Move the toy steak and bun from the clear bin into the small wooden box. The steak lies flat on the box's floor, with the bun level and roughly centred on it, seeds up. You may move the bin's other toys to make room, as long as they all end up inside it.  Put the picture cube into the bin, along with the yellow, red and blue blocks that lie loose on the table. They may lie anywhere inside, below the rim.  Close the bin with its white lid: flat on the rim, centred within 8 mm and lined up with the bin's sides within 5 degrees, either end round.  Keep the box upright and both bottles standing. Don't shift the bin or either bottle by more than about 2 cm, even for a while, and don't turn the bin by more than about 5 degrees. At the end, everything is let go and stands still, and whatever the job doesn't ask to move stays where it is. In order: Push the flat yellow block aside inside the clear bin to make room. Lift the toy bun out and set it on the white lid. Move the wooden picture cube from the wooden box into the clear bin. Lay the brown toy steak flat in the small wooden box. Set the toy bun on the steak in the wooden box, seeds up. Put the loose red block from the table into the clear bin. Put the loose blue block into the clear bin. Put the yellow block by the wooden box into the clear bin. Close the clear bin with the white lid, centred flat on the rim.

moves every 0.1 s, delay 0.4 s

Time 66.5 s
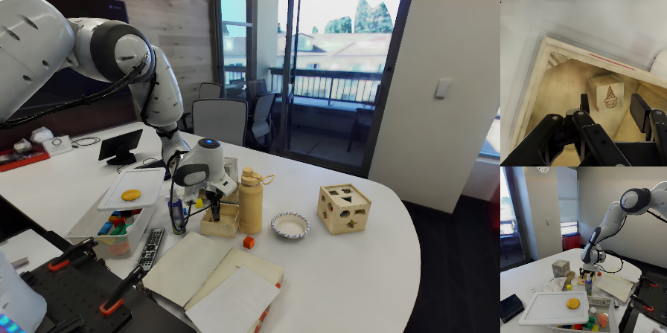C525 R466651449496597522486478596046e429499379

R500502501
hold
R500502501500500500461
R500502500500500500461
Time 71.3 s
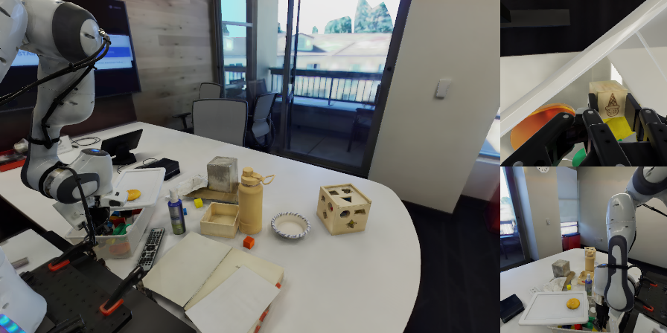C525 R367652413478597495419485557031e397487385

R500497495
R503486495
R505475497500499500500
R518467503502490493500
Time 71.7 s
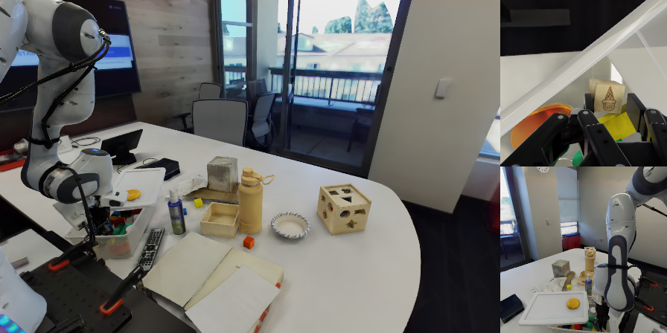C525 R367652413478597495419484556040e397487385

R529462507503482487500
R537473506504472479460
R537483503504465475460
R534501498504461472464
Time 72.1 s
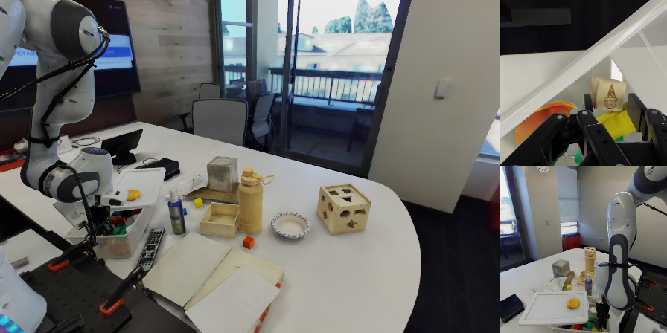C525 R368650413479598496418485556040e396485384

R534516495504459471474
R531524498504464475484
R529531501503469478494
R525530501502479485500
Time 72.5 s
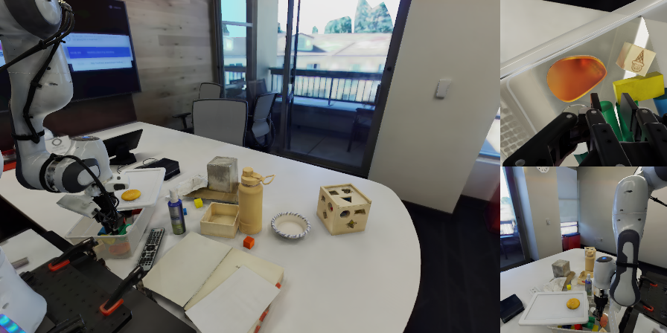C525 R380644417500600499406500534022e380478379

R521526501501487491500
R516520509500492495500
R512514515499494497500
R507509524499495498500
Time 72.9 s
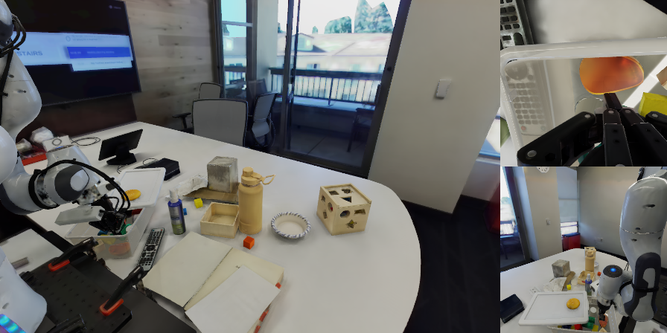C525 R386648415522597507403522504000e357484378

R504507528499496499500
R504507528498496499500
R504508527497497499500
R505509519496497499500
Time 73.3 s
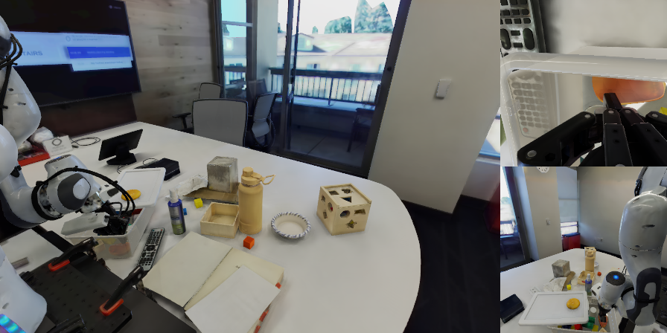C525 R389652416527596510404527499000e352491380

R506509512496497499500
R507509508496497499500
R508509505497497499500
R508506499497497499500
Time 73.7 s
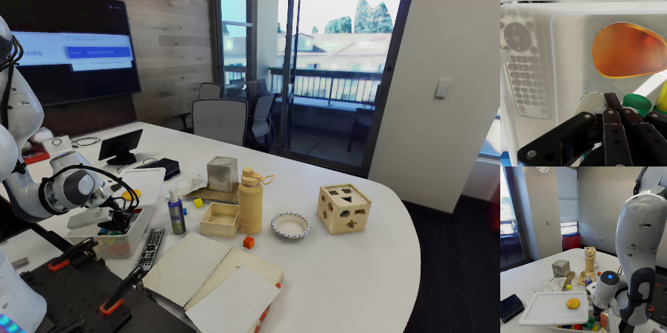C525 R388652423526596512404527499000e352491381

R508502493497497499500
R504495482496496499500
R500488471495495500500
R495483467488482503500
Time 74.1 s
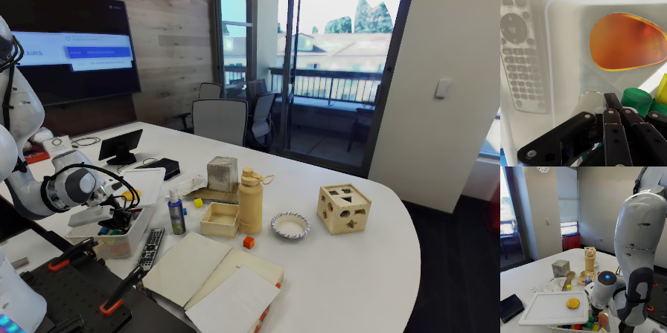C525 R388652425526596512404527498000e352492381

R489477468481470507500
R487481477475462511540
R489485486472459513540
R491493492475464512540
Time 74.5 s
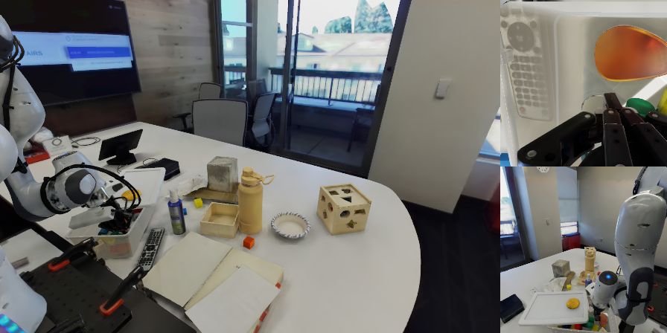C525 R389652421527596510404527494000e353491381

R491502495480469510540
R491505496487479507540
R490505495492487504540
R491504496495493502538
